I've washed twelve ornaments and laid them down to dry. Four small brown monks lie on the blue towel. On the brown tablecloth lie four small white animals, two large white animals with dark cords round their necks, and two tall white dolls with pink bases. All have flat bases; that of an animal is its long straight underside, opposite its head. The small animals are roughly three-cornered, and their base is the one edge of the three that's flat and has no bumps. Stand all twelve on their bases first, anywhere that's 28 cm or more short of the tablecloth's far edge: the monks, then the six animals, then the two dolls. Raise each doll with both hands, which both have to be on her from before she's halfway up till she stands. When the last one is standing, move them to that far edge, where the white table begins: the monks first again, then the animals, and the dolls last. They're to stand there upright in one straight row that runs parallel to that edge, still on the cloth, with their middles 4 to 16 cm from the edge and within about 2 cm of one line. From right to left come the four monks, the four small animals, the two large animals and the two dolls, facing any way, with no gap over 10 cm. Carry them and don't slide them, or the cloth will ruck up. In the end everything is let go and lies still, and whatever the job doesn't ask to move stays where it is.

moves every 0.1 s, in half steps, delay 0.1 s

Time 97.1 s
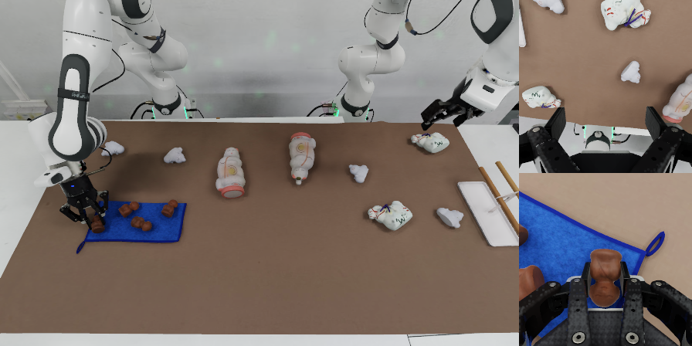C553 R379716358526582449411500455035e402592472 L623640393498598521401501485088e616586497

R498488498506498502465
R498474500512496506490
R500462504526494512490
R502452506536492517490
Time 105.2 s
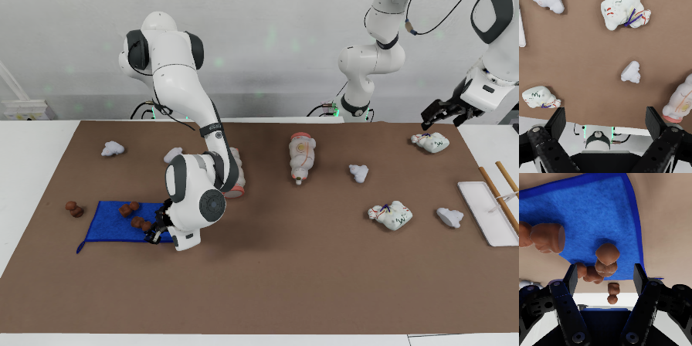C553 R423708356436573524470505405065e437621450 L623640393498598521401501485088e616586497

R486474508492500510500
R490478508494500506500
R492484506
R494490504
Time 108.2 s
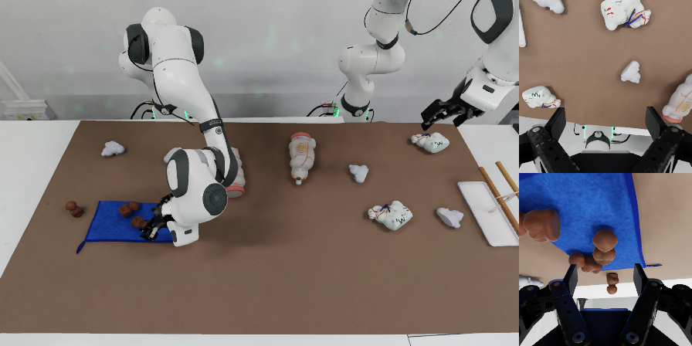C553 R420705357432570521469499405065e437619452 L623640393498598521401501485088e616586497

R440556523500506498500
R452552523
R466542523
R478532522
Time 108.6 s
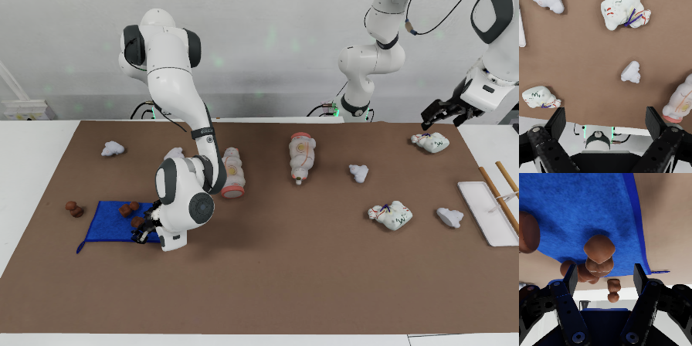C553 R411712358433570524467500406065e436619451 L623640393498598521401501485088e616586497

R486524520
R492514516
R496506514
R498502512
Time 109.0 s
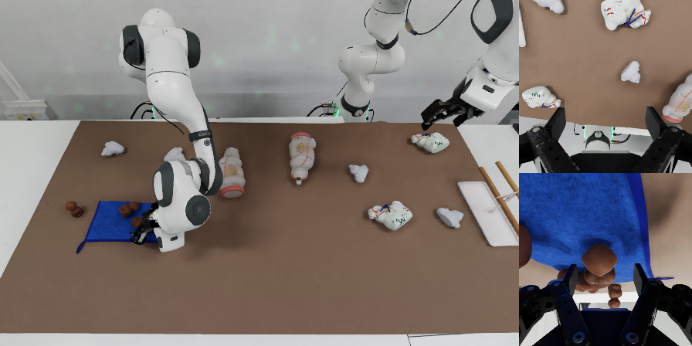C553 R409716359433570524467500406065e435619451 L623640393498598521401501485088e616586497

R498502512
R498502512500500498460
R498502512500500498460
R498500512500500498460
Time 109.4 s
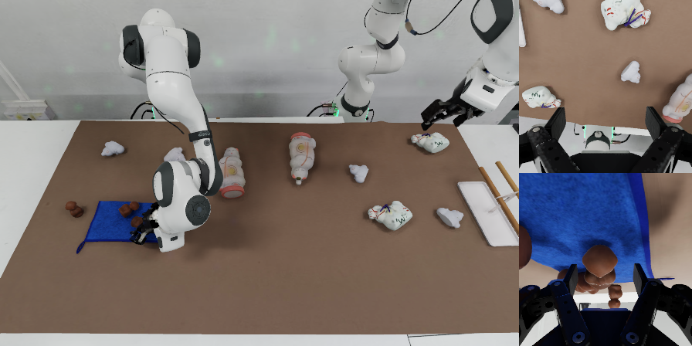C553 R409716359433570524467500406057e435619451 L623640393498598521401501485088e616586497

R498498510500500498460
R500496510500500498465
R500496508500500498465
R502484506498498492465
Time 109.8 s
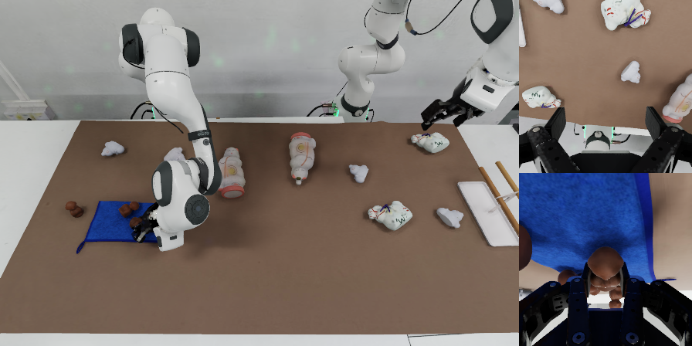C553 R409716360433570524467500406035e435618451 L623640393498598521401501485088e616586497

R504470502496498488490
R506458502490494474490
R506452502489490460490
R514446506489488450490
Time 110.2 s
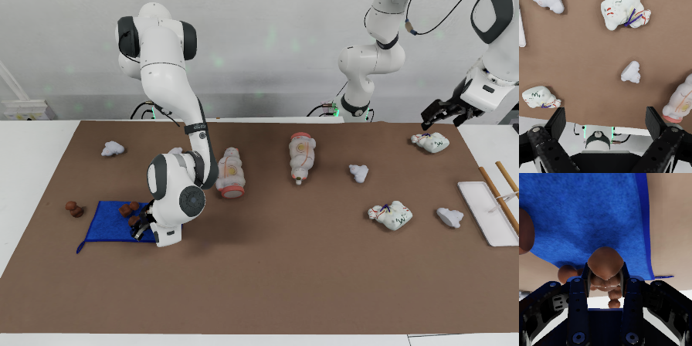C553 R409713359437575519468498405035e432613454 L623640393498598521401501485088e616586497

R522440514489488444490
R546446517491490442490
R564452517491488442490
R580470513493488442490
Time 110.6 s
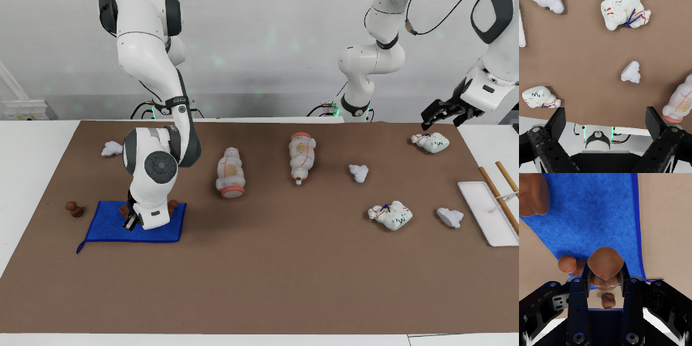C553 R411704359456589510474497404033e423601463 L623640393498598521401501485088e616586497

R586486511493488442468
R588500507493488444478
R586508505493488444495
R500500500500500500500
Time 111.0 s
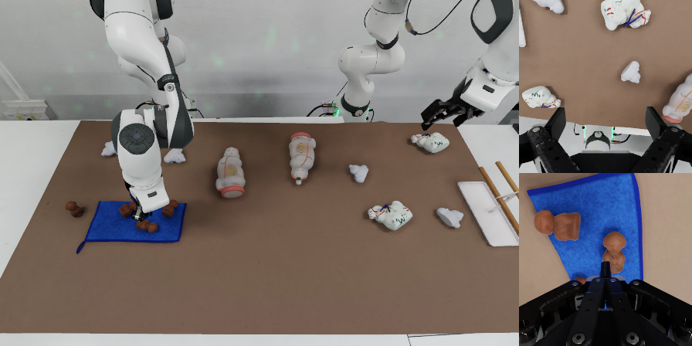C553 R424701361481598502480499402000e418595470 L623640393498598521401501485088e616586497

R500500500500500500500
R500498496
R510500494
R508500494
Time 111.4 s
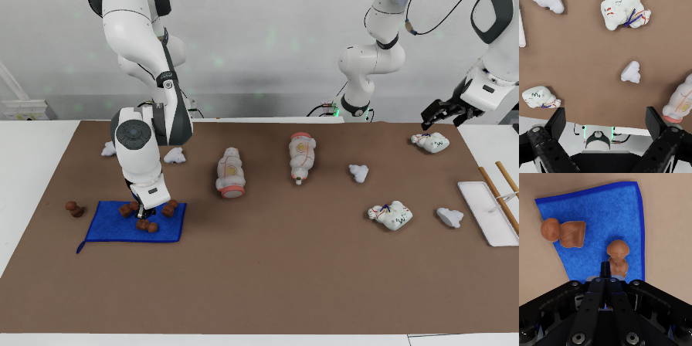C553 R425701362483599501481498402000e416593472 L623640393498598521401501485088e616586497

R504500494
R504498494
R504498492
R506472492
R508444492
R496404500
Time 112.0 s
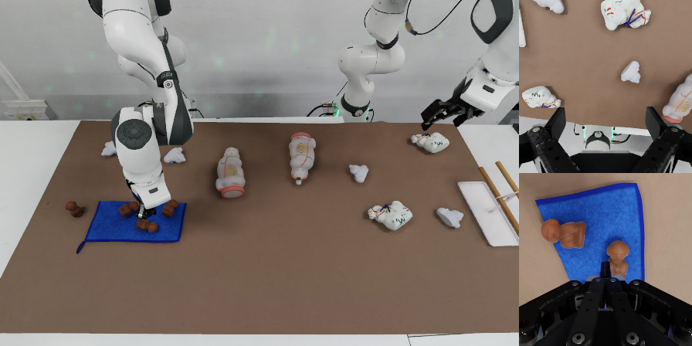C553 R425700361484599501481498402000e416593473 L623640393498598521401501485088e616586497

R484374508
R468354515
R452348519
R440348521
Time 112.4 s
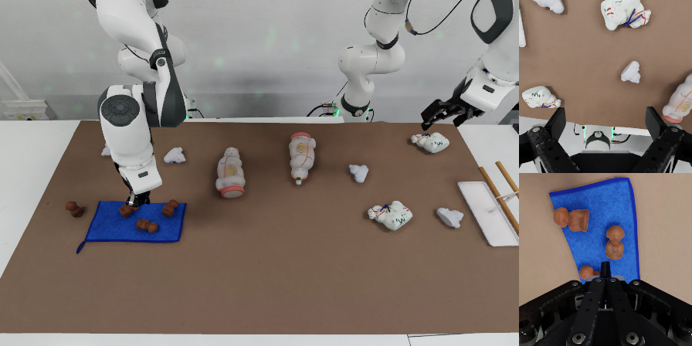C553 R423683363485599501479498402000e413590478 L623640393498598521401501485088e616586497

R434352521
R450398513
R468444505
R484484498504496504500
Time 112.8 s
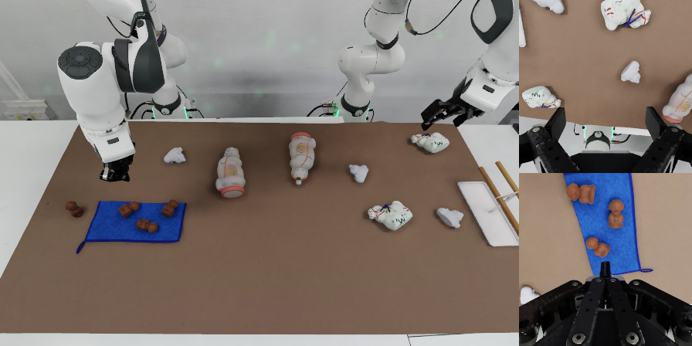C553 R416662366487599500479497402000e409587485 L623640393498598521401501485088e616586497

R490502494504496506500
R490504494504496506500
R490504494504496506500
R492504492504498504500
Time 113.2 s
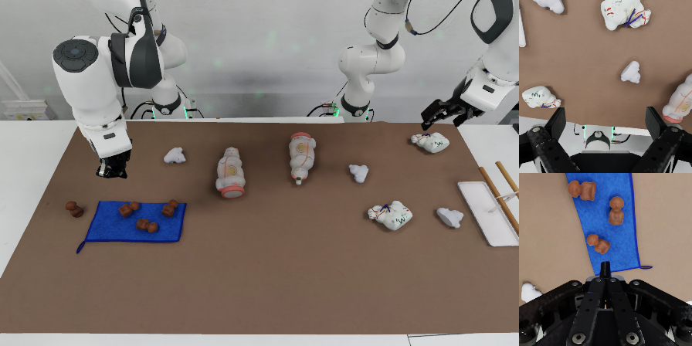C553 R415661367487599500479498402000e409587485 L623640393498598521401501485088e616586497

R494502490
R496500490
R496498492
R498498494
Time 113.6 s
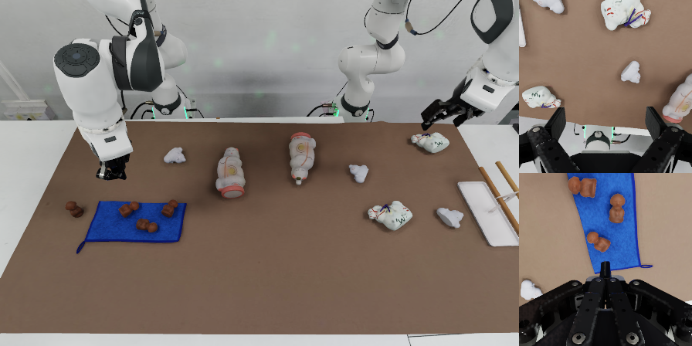C553 R415661366485599502480499402000e409587484 L623640393498598521401501485088e616586497

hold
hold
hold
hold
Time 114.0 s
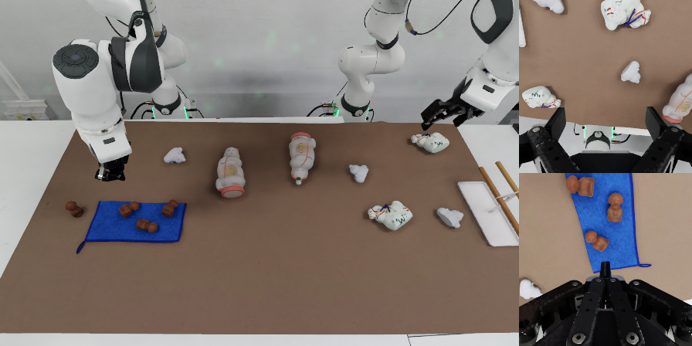C553 R414661365485599502480499402000e410587483 L623640393498598521401501485088e616586497

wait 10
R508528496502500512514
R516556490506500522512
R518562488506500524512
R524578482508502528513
